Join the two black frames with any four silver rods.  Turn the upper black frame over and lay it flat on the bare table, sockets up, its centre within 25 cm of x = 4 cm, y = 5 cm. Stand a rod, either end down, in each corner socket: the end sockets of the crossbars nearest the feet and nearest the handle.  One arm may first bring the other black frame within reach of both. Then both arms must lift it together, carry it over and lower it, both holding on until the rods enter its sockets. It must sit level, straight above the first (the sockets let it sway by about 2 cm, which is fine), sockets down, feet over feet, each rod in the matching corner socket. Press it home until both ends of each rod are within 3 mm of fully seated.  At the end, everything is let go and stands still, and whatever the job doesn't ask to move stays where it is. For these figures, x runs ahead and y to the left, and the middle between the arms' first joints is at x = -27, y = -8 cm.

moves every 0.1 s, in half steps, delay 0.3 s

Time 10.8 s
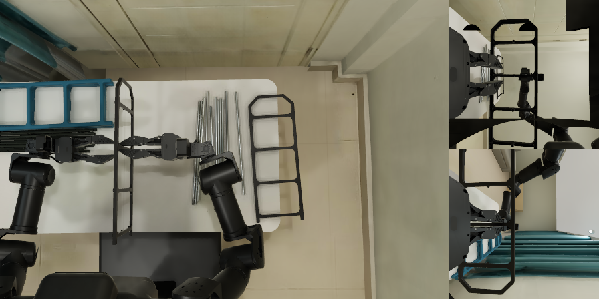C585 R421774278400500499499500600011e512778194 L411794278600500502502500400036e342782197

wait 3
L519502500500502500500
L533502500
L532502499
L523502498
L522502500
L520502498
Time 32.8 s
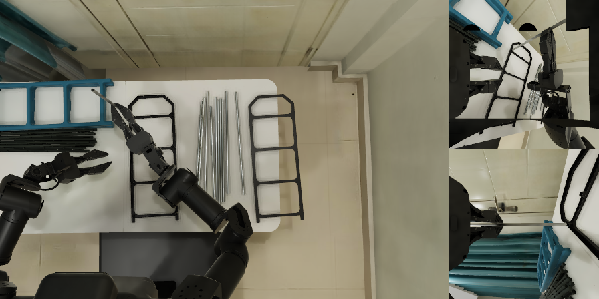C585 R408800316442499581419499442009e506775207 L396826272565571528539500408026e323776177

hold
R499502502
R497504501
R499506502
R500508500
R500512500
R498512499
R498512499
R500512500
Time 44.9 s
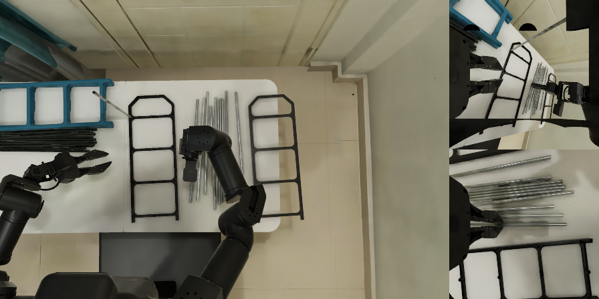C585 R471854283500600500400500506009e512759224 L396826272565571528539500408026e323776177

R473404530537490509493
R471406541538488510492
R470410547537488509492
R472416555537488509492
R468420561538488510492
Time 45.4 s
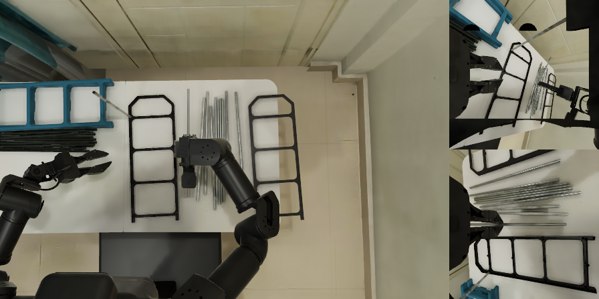C585 R465833290492596526400492497009e523758217 L396826272565571528539500408026e323776177

R472426563538490510492
R470430562537490509492
R473438561538490508492
R471442560537490509492
R474450555537488509492
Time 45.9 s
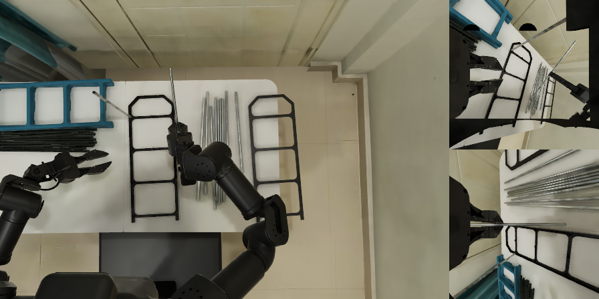C585 R458814305481581555402488484009e528756214 L396826272565571528539500408026e323776177

R477454554537488509492
R479464544535490508492
R479470536535490508492
R483478527535488508492
R487486520535488508492
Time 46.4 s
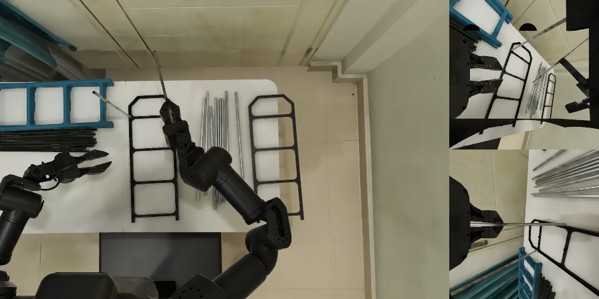C585 R451801321468556576405488470009e530757211 L396826272565571528539500408026e323776177

R494496510535490508492
R496502500533490507493
R501510484532490509493
R504514474532490509493
R509522468525492506493
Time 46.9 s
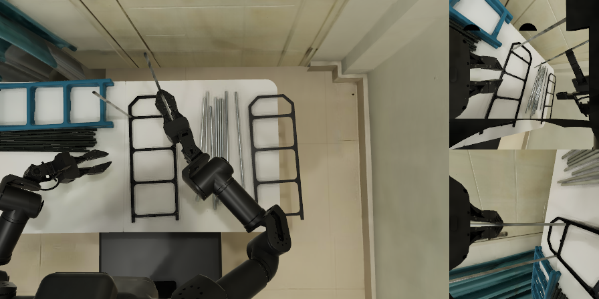C585 R448795326456525586410494457009e530761205 L396826272565571528539500408026e323776177

R507522471518494505492
R507512478514496504493
R506512480510498504492
R505506489
R500512496
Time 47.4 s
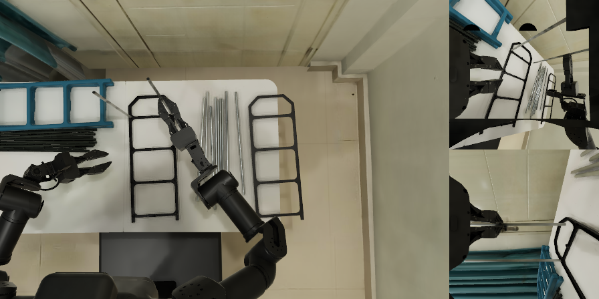C585 R449797320449503586414499449009e529766198 L396826272565571528539500408026e323776177

R500510500
R500514500
R500514500
R500510500
R501504498
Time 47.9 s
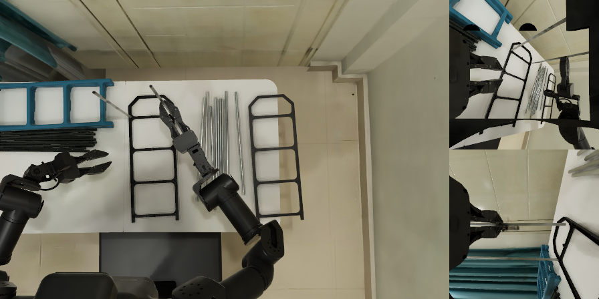C585 R449800319449500586414499449009e527768196 L396826272565571528539500408026e323776177

R501498498
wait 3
R499498497503500499492
R499500497
R501508498
R500510500
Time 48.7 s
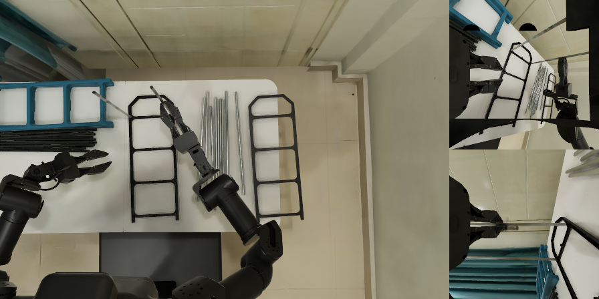C585 R449801319449500586414500449009e526769196 L396826272565571528539500408026e323776177

R500512500
R500512500
R500512500
R500512500
R500508500
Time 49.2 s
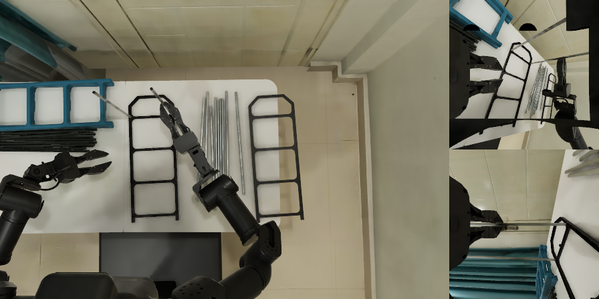C585 R449803319449500586414500449009e526770196 L396826272565571528539500408026e323776177

R500504500
hold
hold
R498502499
R498504499
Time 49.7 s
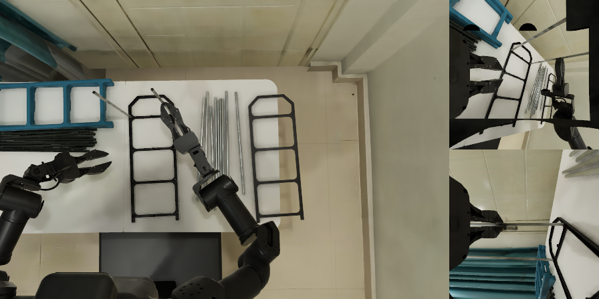C585 R449804319449500586414500449009e525770196 L396826272565571528539500408026e323776177

R500504500
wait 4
R500500500500500500514
hold
hold
R500502500500500500494
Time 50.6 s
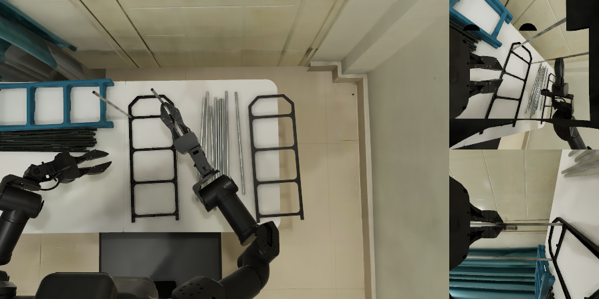C585 R449805319449500586414500449009e524770196 L396826272565571528539500408026e323776177

R500502500500500500507
R500502500500500500509
R506500490500500500510
R511500479
R522506466490502496500
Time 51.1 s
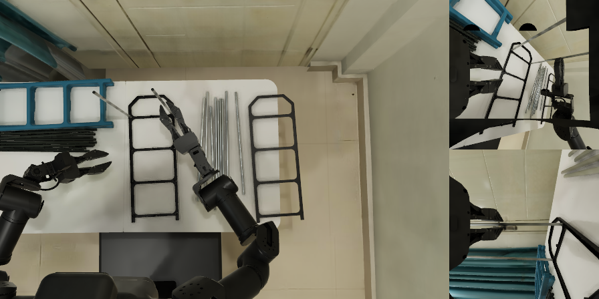C585 R449805319449500586414500449023e525770195 L396826272565571528539500408026e323776177

R529510459482506495500
R534516455473508494500
R533522452467510493500
R534526455468510491500
R532530457468508491500
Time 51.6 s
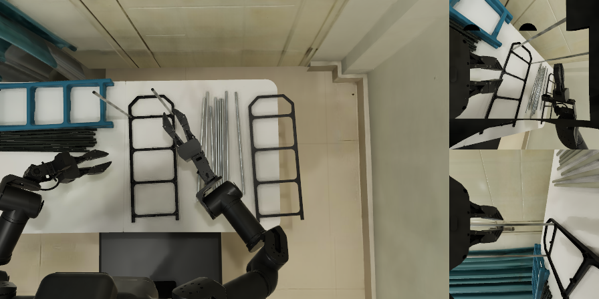C585 R455808310453512587412496453027e533765191 L396826272565571528539500408026e323776177

R534540458465510492500
R535540460468510491500
R533544464468508491500
R533548467468510491500
R531542474468510491496
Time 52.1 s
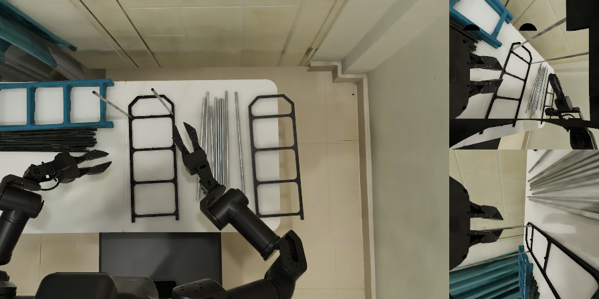C585 R463818299463542583407490463027e543756189 L396826272565571528539500408026e323776177

R528542475468510491500
R528540482468510491500
R525542483468512491500
R524538489469512492500
R520538491468510494500
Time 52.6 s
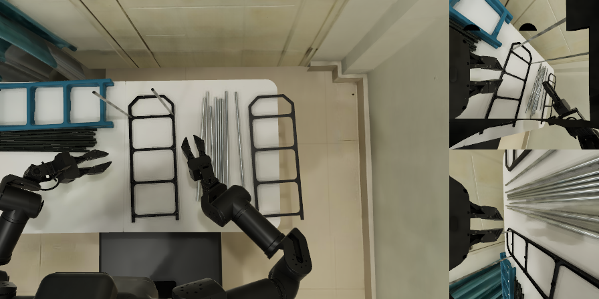C585 R471832290474569567404487475024e544753192 L396826272565571528539500408026e323776177

R519534496468510491500
R515530498468512491500
R505516503482506495500
R505514503482506495500
R508522495475508494500
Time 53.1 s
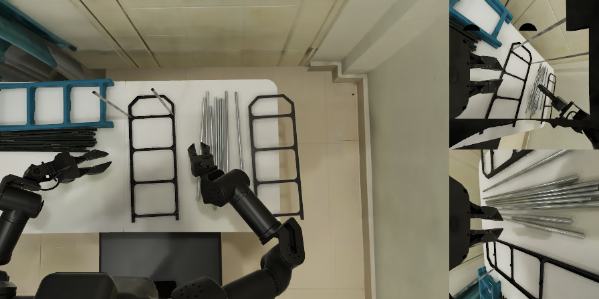C585 R476843286485588545401489489024e538756200 L396826272565571528539500408026e323776177

R503514502482506495500
R503512502482506495495
R504512500478508493495
R502510504480508494500
R501510503475508494500
